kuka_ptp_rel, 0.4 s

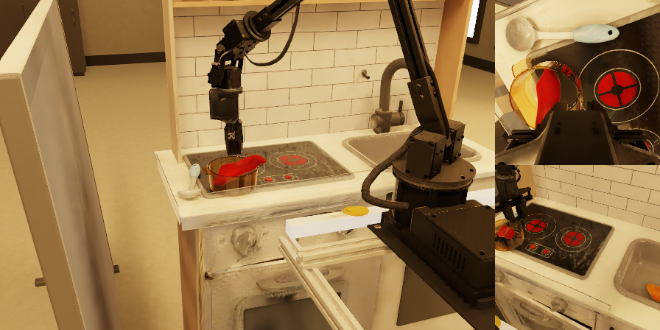R joints 32 25 10 4 59 -44, 287 182 134, -8 -1 -100, 95 -31 -7, 19. Camera -479 381 442, 88 -26 -40, -28 -96 1

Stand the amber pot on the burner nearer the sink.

PTP_REL {A1 0.06, A2 3.96, A3 1.02, A4 0.38, A5 -5.37, A6 -0.52}
GRIP(15.1)
